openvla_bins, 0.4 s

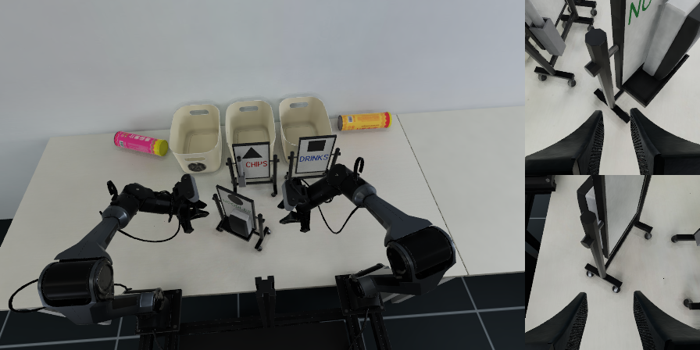R 62 114 842, -63 47 62, -8 -83 55, 43. L -183 107 870, 63 24 74, 32 79 -53, 23. Camera 941, -3 -55 -84

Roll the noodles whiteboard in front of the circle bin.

128 128 128 128 128 128 106 148 125 141 128 130 130 57
